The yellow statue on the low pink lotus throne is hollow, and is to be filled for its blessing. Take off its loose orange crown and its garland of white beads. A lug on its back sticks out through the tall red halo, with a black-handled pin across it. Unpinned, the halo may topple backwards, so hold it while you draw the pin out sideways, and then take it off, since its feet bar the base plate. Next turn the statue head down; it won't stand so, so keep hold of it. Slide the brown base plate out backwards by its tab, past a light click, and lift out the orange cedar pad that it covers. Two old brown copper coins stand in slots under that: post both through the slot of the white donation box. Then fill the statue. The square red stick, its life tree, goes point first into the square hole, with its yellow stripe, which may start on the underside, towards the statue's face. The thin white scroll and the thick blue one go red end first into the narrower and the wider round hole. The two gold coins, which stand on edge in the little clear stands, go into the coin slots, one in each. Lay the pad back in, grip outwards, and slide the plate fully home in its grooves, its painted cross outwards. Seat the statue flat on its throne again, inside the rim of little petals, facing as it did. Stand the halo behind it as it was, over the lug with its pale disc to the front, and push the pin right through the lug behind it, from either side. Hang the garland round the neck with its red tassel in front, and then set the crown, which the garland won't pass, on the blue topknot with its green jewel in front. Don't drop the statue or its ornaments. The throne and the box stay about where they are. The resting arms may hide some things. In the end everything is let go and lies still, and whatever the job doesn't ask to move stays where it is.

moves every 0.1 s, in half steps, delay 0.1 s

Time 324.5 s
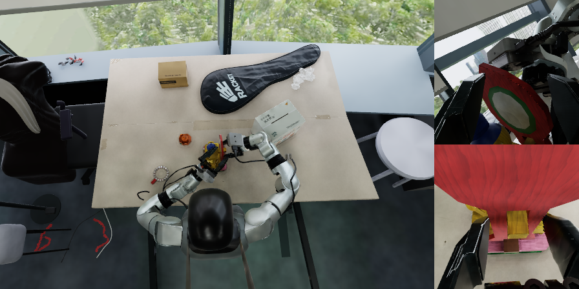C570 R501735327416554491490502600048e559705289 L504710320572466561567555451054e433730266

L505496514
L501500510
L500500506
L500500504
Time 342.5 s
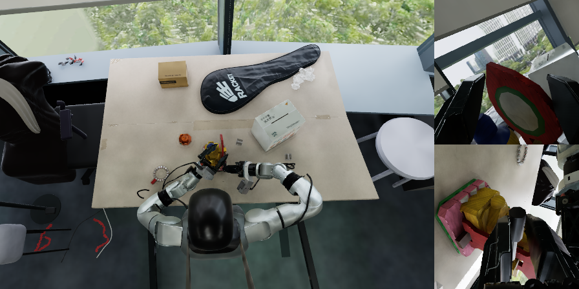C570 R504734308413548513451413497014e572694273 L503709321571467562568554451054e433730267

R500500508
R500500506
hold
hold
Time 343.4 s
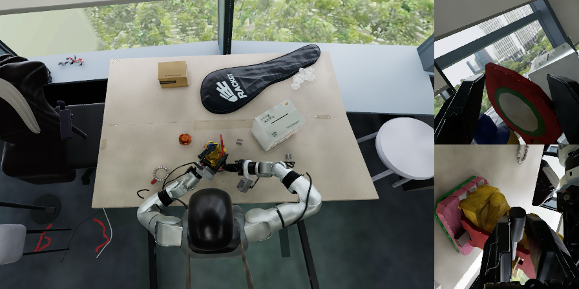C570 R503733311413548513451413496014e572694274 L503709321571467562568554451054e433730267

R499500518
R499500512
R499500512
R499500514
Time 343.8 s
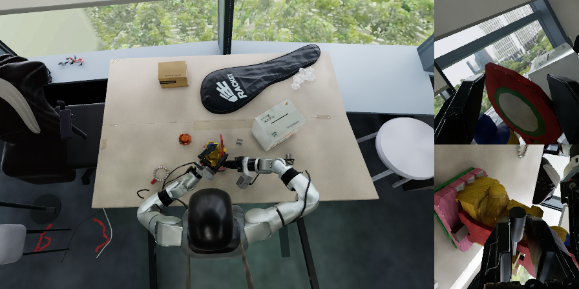C570 R503734313413548513451413497014e571695276 L503709321571467562568554451054e433730267

R499500512
R499500514
R499500514
R499500512
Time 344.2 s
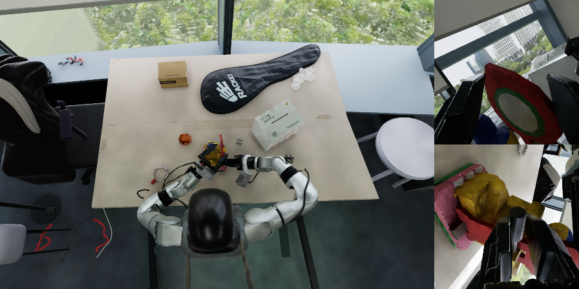C570 R503734315413548513451413497014e570696278 L503709321571467562568554451054e433730267

R502500506
hold
hold
hold
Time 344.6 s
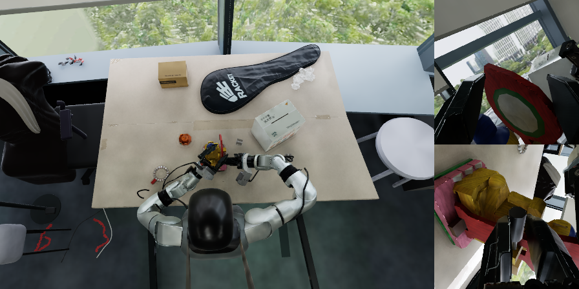C570 R503734316413548513451413497014e570697278 L503709321571467562568554451054e433730267

hold
hold
R500500502500500500514
R500500502498500500513
R500500500498500500510
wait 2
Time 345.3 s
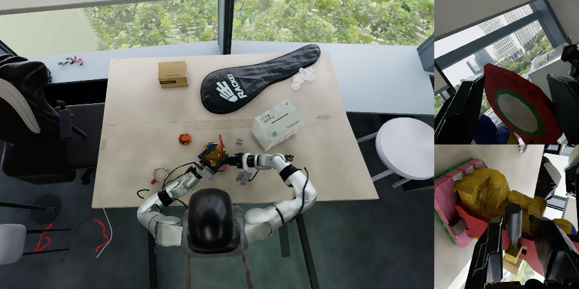C570 R503734316413548513451413497025e570696279 L503709321571467562568554451054e433730267

hold
R512492497 L495508490
R526486495 L491514479
R536478494 L478520467
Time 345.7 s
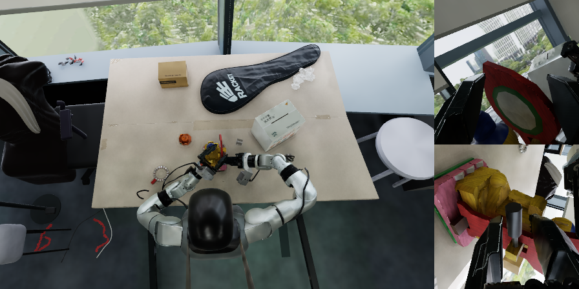C570 R505733316414549513450413498025e570695278 L502711320571468563568554450054e432730265

R538476494 L468516458
R542480494 L450520459494500500500
R544486494 L440518467484498501500
R544492494 L435516476478496501500
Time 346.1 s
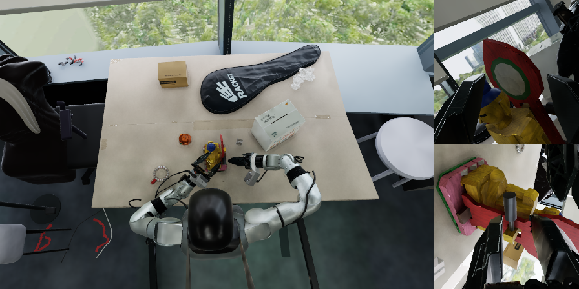C570 R512729315413548512451413498025e572692274 L494718314571474565567554448054e426726257

R546492495 L435516480476496499500
R548490495 L433520480474496497500
R548492495 L435520480476496497500
R532496498 L433520480476496497500
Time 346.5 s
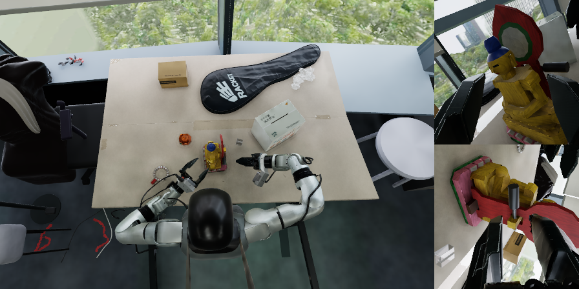C570 R519727314413548512452412497025e572690272 L482723310570486570568546442054e419716249

R516502499 L429524482474494499500
R506502500 L431524484474494501500
R504502502 L431522486474494501482
R504502502 L427524484474494501482e495448486
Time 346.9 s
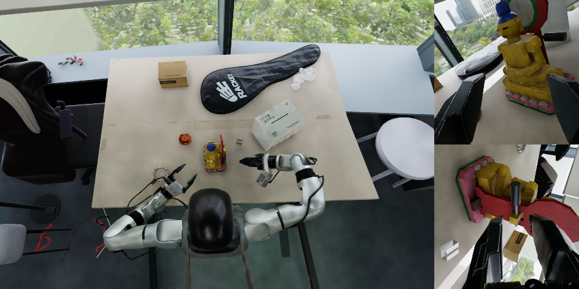C570 R521727313413548512452413497025e573689272 L468729305568502574568536436042e415703245

R504502502 L429526484474492501490e497454490
R504502502 L427524488478492501500
R504502500 L426524490478494503500
L425528486476492503500
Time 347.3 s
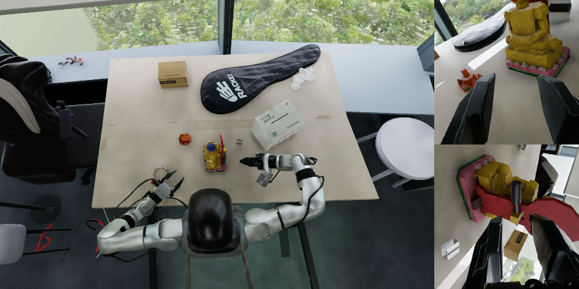C570 R521727314413548512451413497025e573689272 L458734303566513574569528434037e415696244

L423532482474492503500
L421536482472490504500
L421536484472490504500
L419538482472490506500
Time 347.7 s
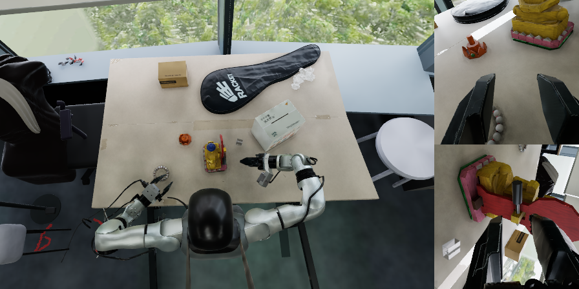C570 R521727314413548512451413498025e573689272 L446739299563527573571518432037e415692246

L417538479472490506500
L421536480474492507500
L441526487482492505500
L449524487484492505500
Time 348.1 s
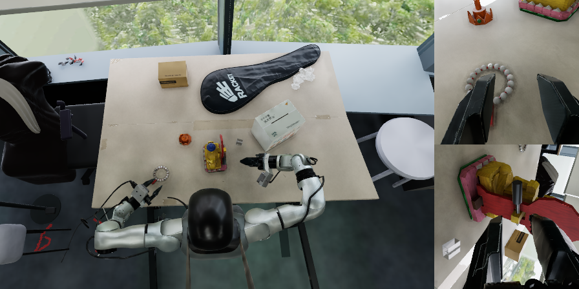C570 R521727314413548512451413497025e573689271 L435744297561537570573509432037e415691246

L455524486484494505500
L455522488484494505500
L458520490486494505500
L462518490488494505500
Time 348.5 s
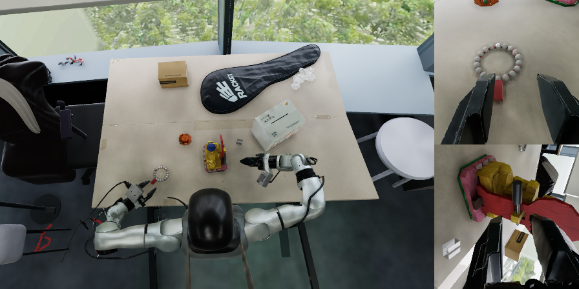C570 R521727314413548512451413498025e573689271 L430747295559543568574504433037e415692245

L466516490490494505500
L470514490490496505500
L470512492492496506500
L470512492492496506500
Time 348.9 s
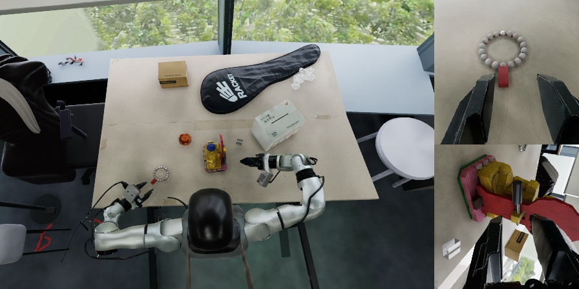C570 R521727314413548512451413498025e573689271 L427748294558546567574503433037e415692245

L472512492492494506500
L478508495494496504500
L482506495496496504500
L484506497
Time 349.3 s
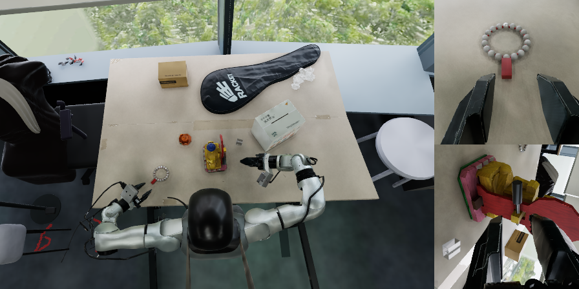C570 R521727314413548512451413498025e573689271 L425749294558548566575501434037e415693245

L486504495
L486504495
L488504495
L490502499
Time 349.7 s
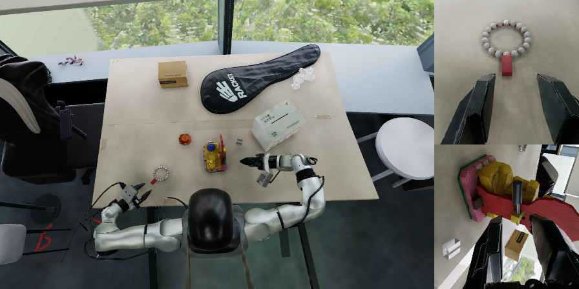C570 R521727314413548512451413498025e573689271 L425749293557549566575501434037e415693245

L494502498
L496502500
L496500500
hold
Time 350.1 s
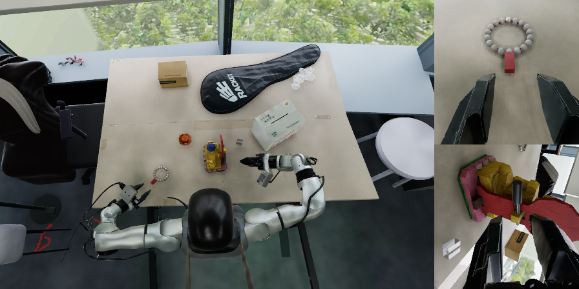C570 R521727314413548512451413498025e573689271 L424749293556550566576502435037e415692245

hold
hold
hold
L513516519
L524532537
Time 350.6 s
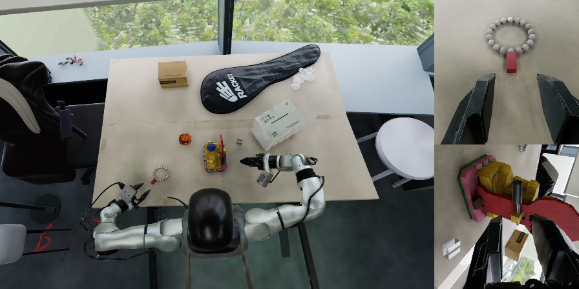C570 R521727314413548512451413498025e573689271 L424750294555549567576502435037e415694245

L532540538
L529538528
L519526517
L515520511
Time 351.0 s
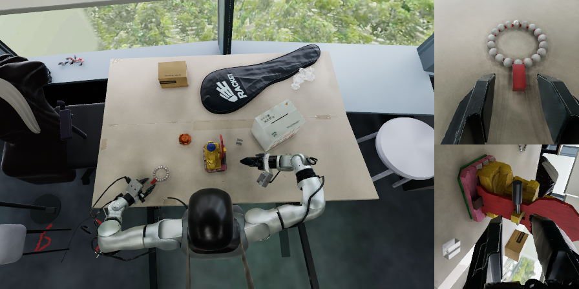C570 R521727314413548512451413498025e573689271 L428756301556550567576502435037e415699245

L510512503
L506504502
L504500500
L504500502
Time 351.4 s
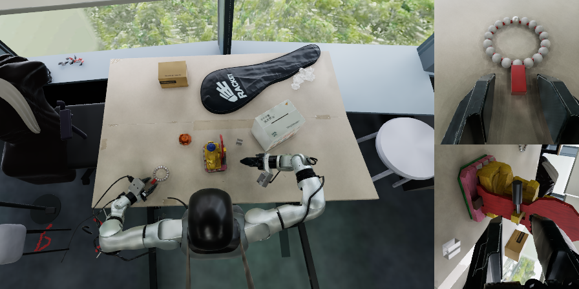C570 R521727314413548512451413498025e573689271 L429757301556550566576501435037e415700245

L506500502502500500464
L506500502502500500464
L506498500502500498478
L504498500502502498489
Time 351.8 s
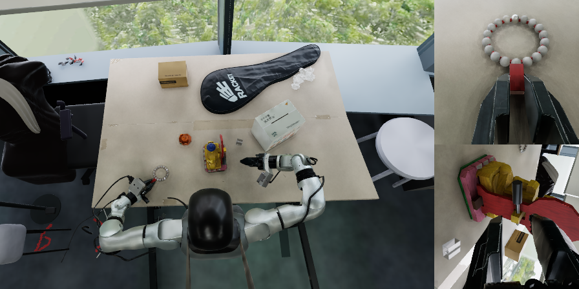C570 R521727314413548512451413498025e573689271 L429757301555550567577502436011e415701245

L502498500502502500490
L502498502500500500490
L500480502
L498464500
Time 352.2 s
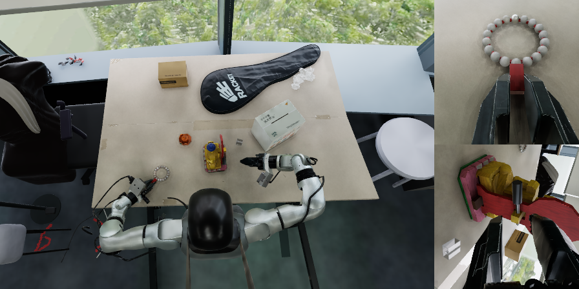C570 R521727314413548512451413498025e573689271 L429757301556551566576502435011e415698246

L500436504
L502414508504498496490
L504436508504498496490
L503466512508496494490
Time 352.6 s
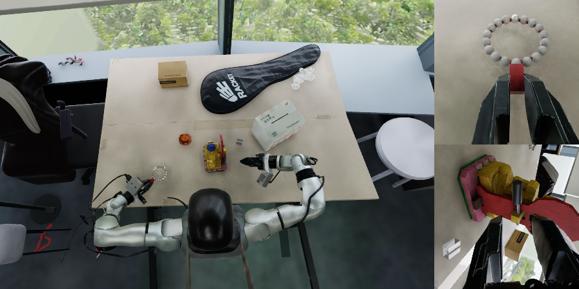C570 R521727314413548512451413498025e573689271 L429745300556553564574502433011e416688249

L500492506506494494490
L496500502
L496500502
L494500500
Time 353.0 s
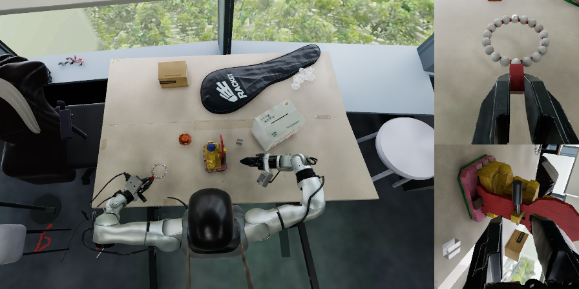C570 R521727314413548512451413498025e573689271 L430744301557549566575502434011e416686250

L494500500
hold
hold
hold
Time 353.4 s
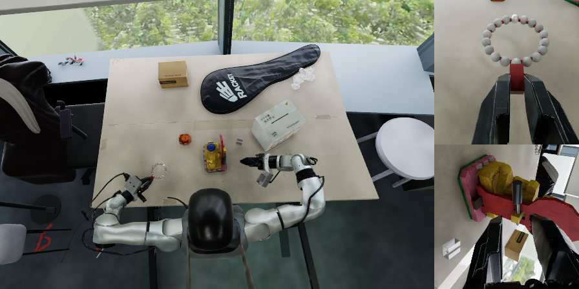C570 R521727314413548512451413498025e573689271 L429744301556549567576502435011e416687250

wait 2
L505488520502514500490
L508476542506530500490
L515462553508540500490
L518460543504542502490
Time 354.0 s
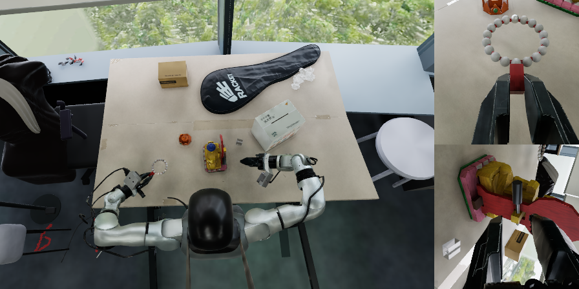C570 R521727314413548512451413498025e573689271 L431740308565545561567504426011e415690250

L528444536504542506490
L538432530504540506490
L555418523502540506490
L565410520502538504490
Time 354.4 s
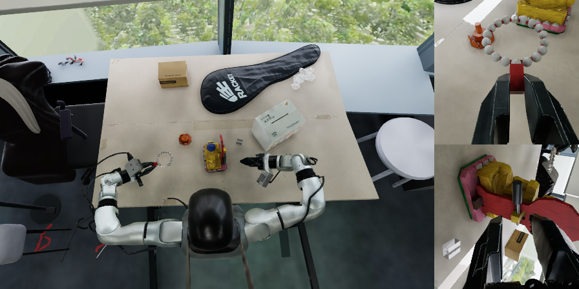C570 R521727314413548512451413498025e573689271 L439726315579544542543509410011e415694253

L577410512500536504490
L582412510500534506490
L590422509496530506490
L594430511494528508490
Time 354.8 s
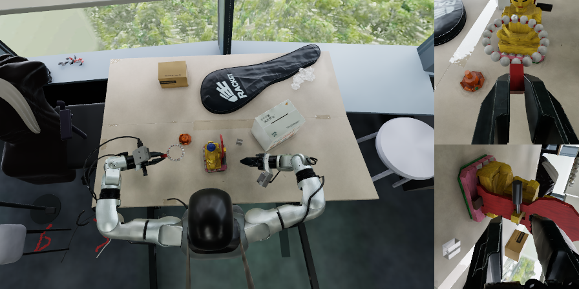C570 R521727314413548512451413498025e573689271 L452711318586544527525511404012e416693259

L587458513489520509490
L577482518487514509490
L569496520487512509490
L541496514494506508490
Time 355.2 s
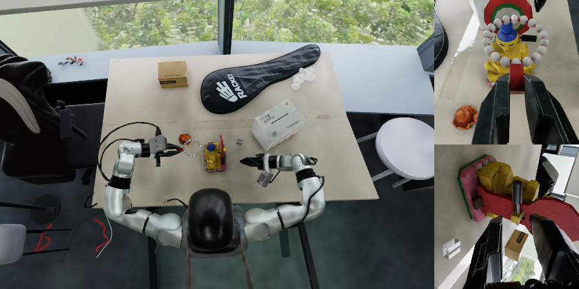C570 R521727314413548512451413498025e573689271 L469705321587548512511505401012e420695271

L531506518496502506490
L529510520498500504490
L537506522500502504490
L529504520
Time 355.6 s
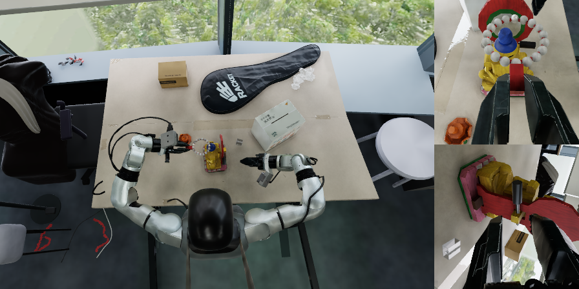C570 R521727314413548512451413498025e573689271 L475708323586550509510500400012e423696277

L525502515502502502490
L517498511
L516494509
L516492507506500502490
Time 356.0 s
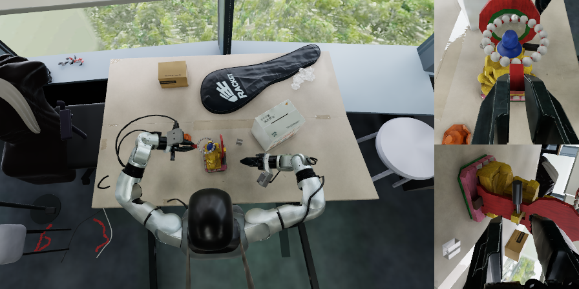C570 R521727314413548512451413498025e573689271 L477710325586551508510498401012e425697280

L520492505506502502490
L522492503508502500490
L522494503508502500490
L516490503508502500490
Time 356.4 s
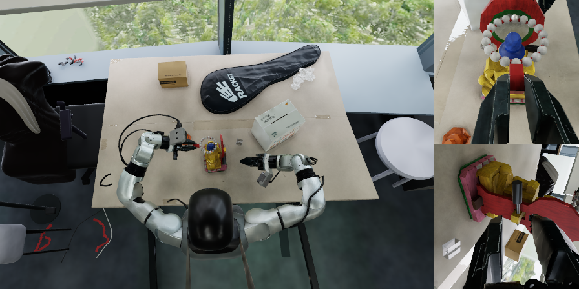C570 R521727314413548512451413498025e573689271 L480711325585551508510499401012e425698281

L512488501506502500490
L508486500506502500490
L508486500506502500490
L508486500508502500490
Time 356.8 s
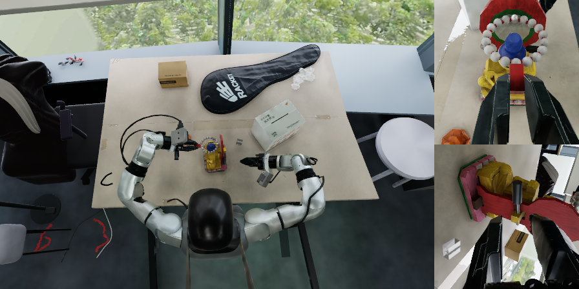C570 R521727314413548512451413498025e573689271 L480711325585552508510498401012e426698281

L508484500508502500490
L506486500506502498490
L502490502
L500496502
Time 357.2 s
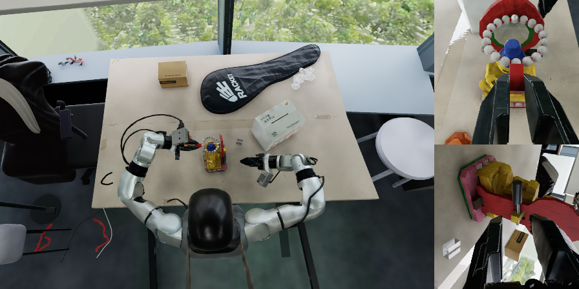C570 R521727314413548512451413498025e573689271 L481709325585551508509501400012e426698281

hold
hold
hold
hold
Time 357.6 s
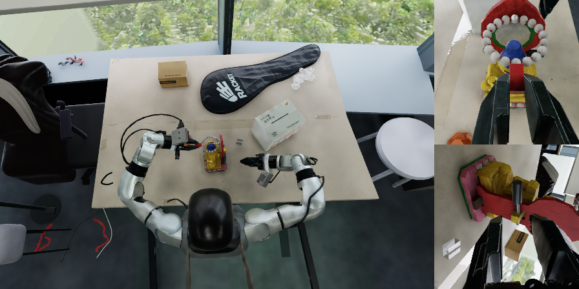C570 R521727314413548512451413498025e573689271 L481709326586551509510501400012e426698281

L502510500
L502520498498498500490
L502536498
L502542498
L502546500
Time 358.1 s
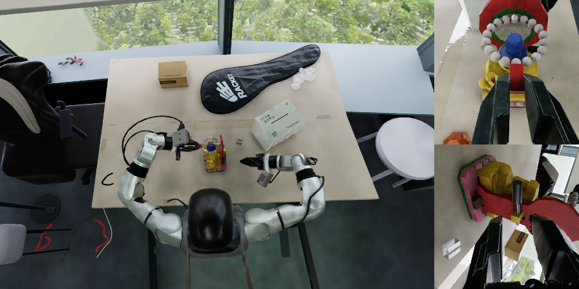C570 R521727314413548512451413498025e573689271 L481715326586551509511500401012e426700280

L502544498
L502536498
L500530498
L500526498
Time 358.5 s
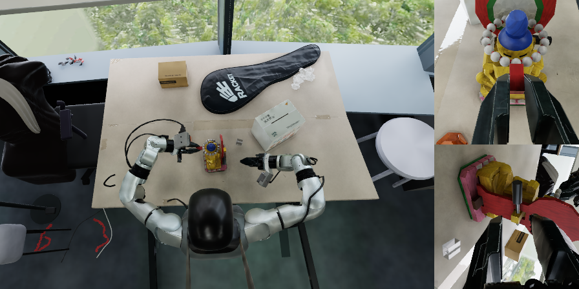C570 R521727314413548512451413498025e573689271 L481720326586551509510501401012e425703280

L500526498
L500524498
L500520498
L500520498
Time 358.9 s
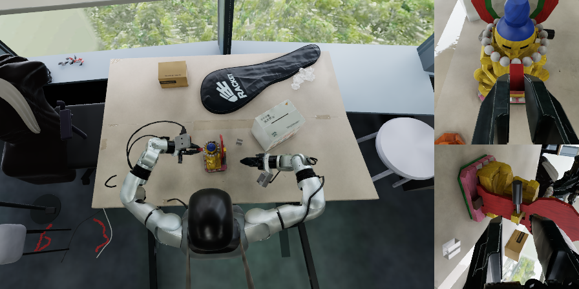C570 R521727314413548512451413498025e573689271 L481723325586551509510501401012e425705279

L500522500
L500520498
L500514498
L498508498
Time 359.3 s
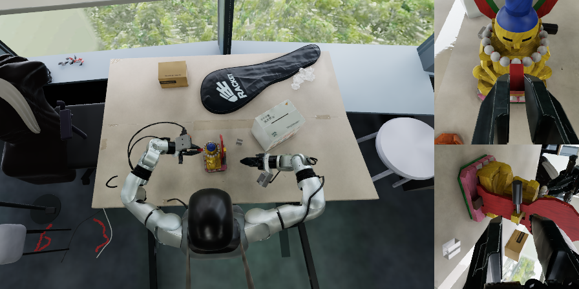C570 R521727314413548512451413498025e573689271 L481725326586551509510501401012e426706279

L500506498
L500506496
L500506496
L500504496
hold
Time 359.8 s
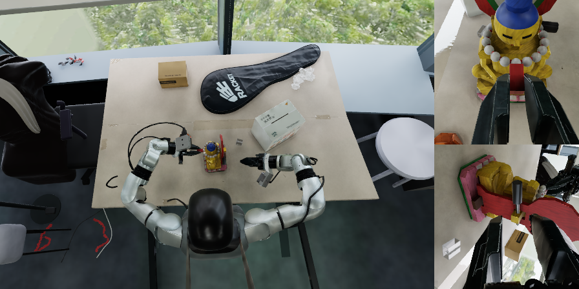C570 R521727314413548512451413498025e573689271 L481726326586551509510501401012e426706279

hold
hold
hold
L498500500500500500517
L500500500500500500517
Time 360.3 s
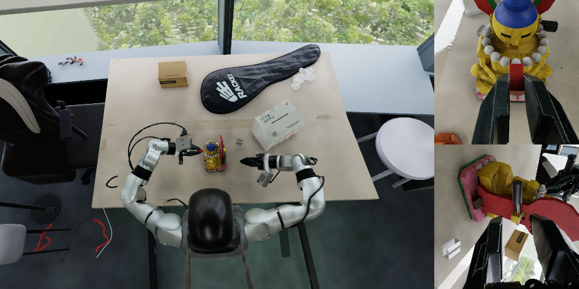C570 R521727314413548512451413498025e573689271 L481726325585551509510501401020e425706279

L500500500500500500513
hold
hold
hold
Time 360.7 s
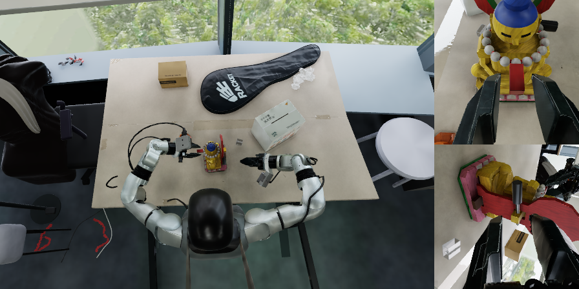C570 R521727314413548512451413498025e573689271 L481726325585551509510501401027e425705278

hold
L480490499
L460478496
L448468495
L448462495
L459488510502486496507
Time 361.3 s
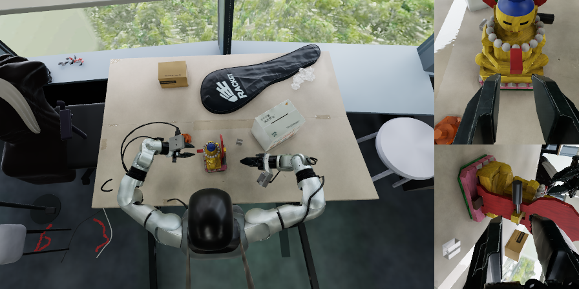C570 R521727314413548512451413498025e573689271 L473723325585553509511500401027e423704276

L469512524504472494507
L474530533504464492500
L476528535507462490500
L474528539508460492500
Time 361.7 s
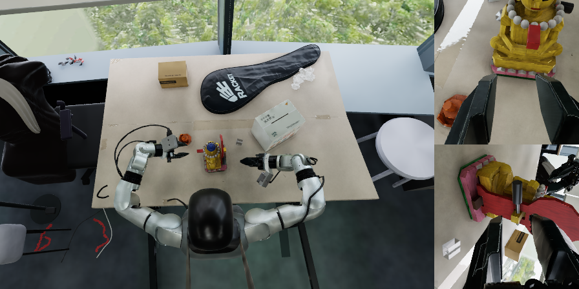C570 R521727314413548512451413498025e573689271 L467728329582551525529500404034e421705272

L474526539508460492500
L474526539506460492500
L474528539506460492500
L476526535506464492500
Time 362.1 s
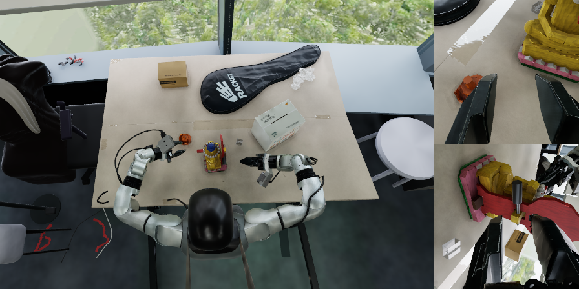C570 R521727314413548512451413498025e573689271 L462735335575548547552502415034e420709269

L480522531506470492500
L482516527506474494500
L487506519504482496500
L489504513504486496500
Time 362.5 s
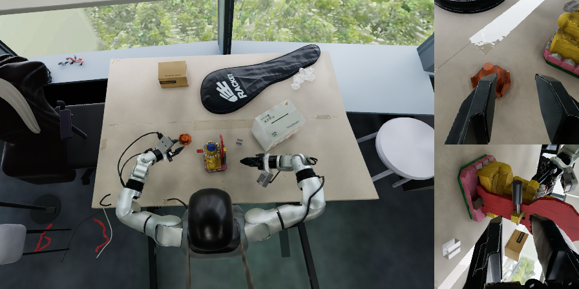C570 R521727314413548512451413498025e573689271 L459740339567545559565503424034e421712267

L491506514502488496500
L493508512502488496500
L491508514502488496500
L491508512502488496500
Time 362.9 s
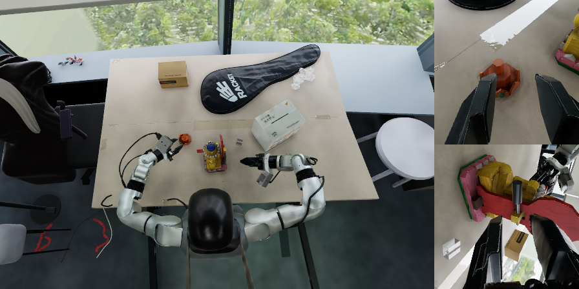C570 R521727314413548512451413498025e573689271 L458742341563544564570503429034e421714267

L491508512502488496500
L491506510502490496500
L496502506502494498500
L498498504
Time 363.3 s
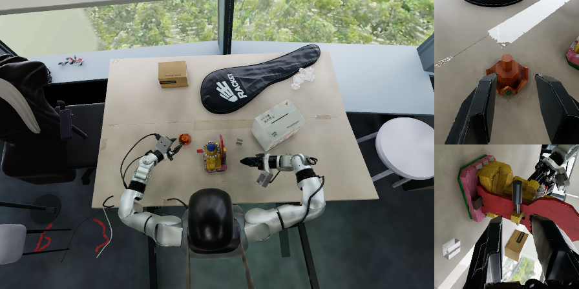C570 R521727314413548512451413498025e573689271 L456743342560543568574503433034e422715267

hold
hold
hold
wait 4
L513514521500498498500
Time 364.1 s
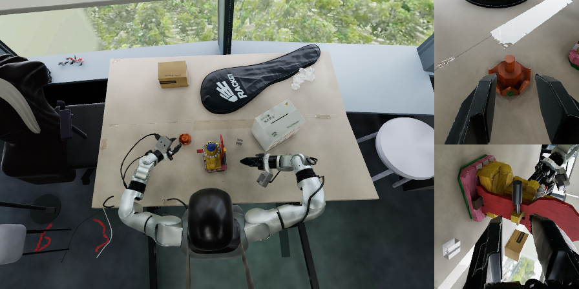C570 R521727314413548512451413498025e573689271 L456743342560542568574503433034e423716268

L526528539500496498500
L526536545
L514538537498496506500
L509530525498498506500
